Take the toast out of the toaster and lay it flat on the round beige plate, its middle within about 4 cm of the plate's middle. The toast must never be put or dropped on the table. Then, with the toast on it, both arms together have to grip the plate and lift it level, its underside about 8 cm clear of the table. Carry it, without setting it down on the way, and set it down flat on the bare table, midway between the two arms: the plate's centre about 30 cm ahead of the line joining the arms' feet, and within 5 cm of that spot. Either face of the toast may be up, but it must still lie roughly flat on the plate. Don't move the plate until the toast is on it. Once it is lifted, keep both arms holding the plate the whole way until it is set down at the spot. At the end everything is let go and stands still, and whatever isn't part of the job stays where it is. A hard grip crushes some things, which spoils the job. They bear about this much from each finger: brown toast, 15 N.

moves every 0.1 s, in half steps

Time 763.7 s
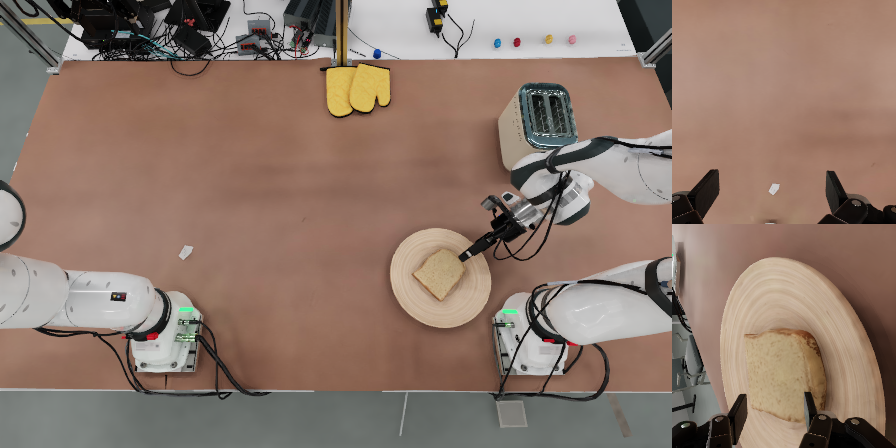C570 R589740312435563458552577537053e634590291 L385630405500600501600500501089e374589289

R510500496494500498500
R510502494494500498500
R510502494494498498500
R510502494494498498500
R508502496
R504502498
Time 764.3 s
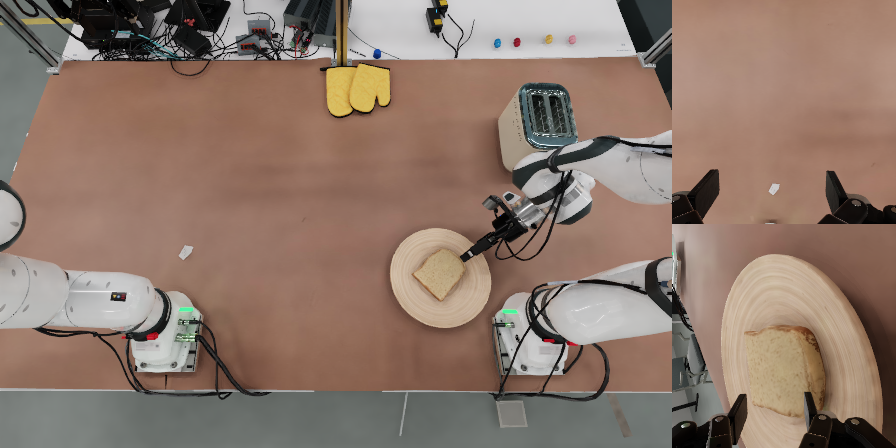C570 R590740312435563457552578535053e635590291 L385630405500600501600500501089e374589289

R502504498
R500504498
R500504498
R500504498
R500504498
R500504498
R500504498
R500504500
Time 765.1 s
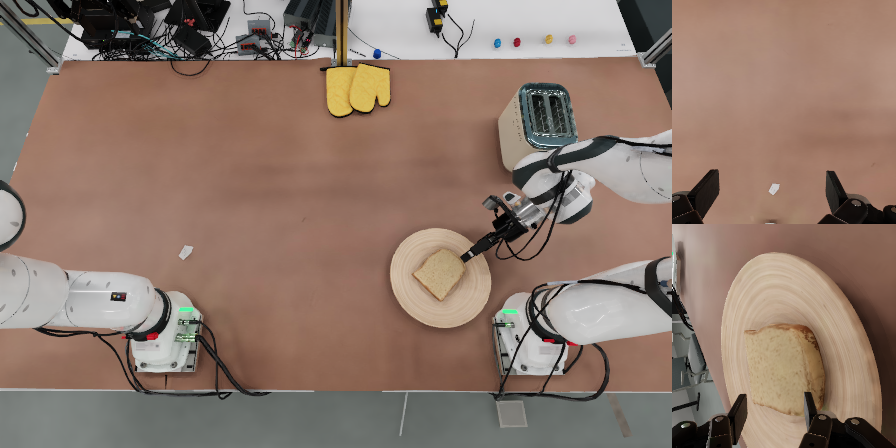C570 R591740312435563457552578535053e635590291 L385630405500600501600500501089e374589289

hold
hold
hold
hold
hold
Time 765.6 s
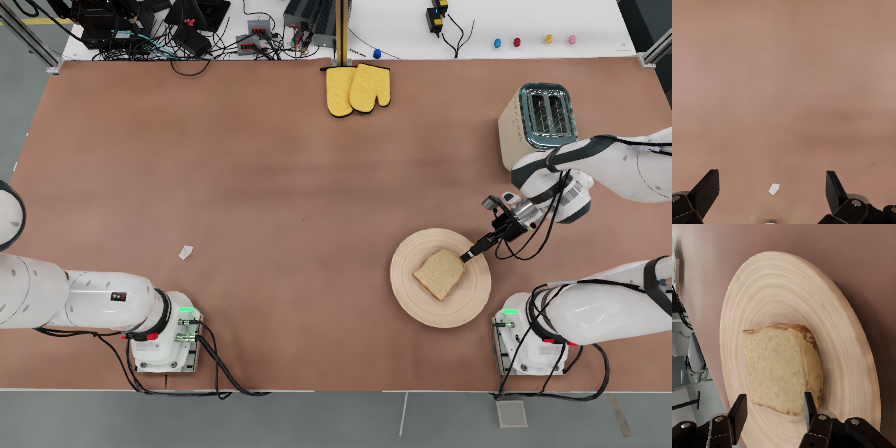C570 R591740312436563456552578535053e634590292 L385630405500600501600500501089e374589289

hold
hold
R502498500500500500488 L514510490500500498460
R504498500500500500488 L528520482500500494460
R506498502500500500489 L548536468498502490460
R508496502 L566548456498500486468
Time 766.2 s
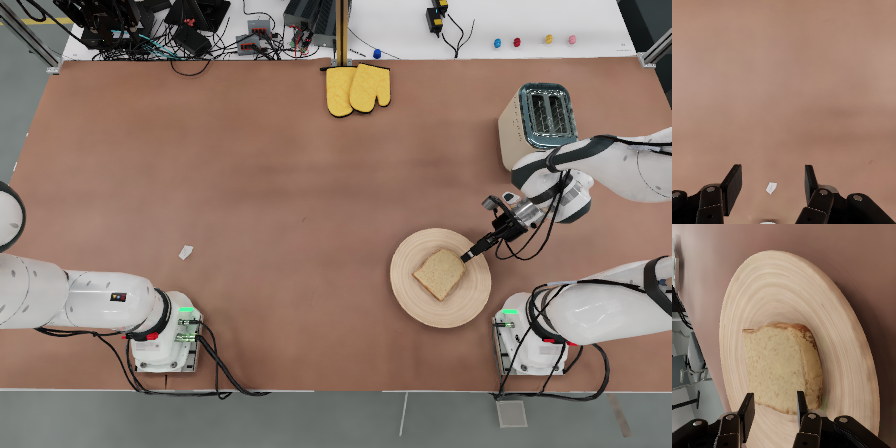C570 R591741312436563456552578535040e634590292 L388633404502600499600498500052e374588289

R508496502 L568548450500500486483
R508494502 L570548442500498486493
R508494504 L570548436502498486500
R508494504 L572550434502498484500
R508494504498504500500 L556540444502498486500
